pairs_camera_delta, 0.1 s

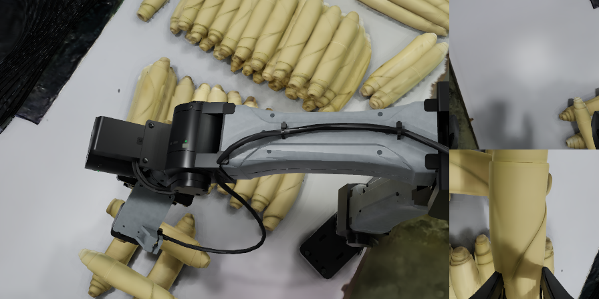R -109 41 681, -34 17 93, -89 -39 -26, 28. L -343 166 472, -29 -5 95, 73 -66 19, 98. Camera 796, 0 -30 -95

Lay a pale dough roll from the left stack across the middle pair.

R: position x=+13 y=+37 z=-4 rotation rx=+0.4 ry=+3.7 rz=+4.6 grip=-1 | L: position x=+0 y=+0 z=+0
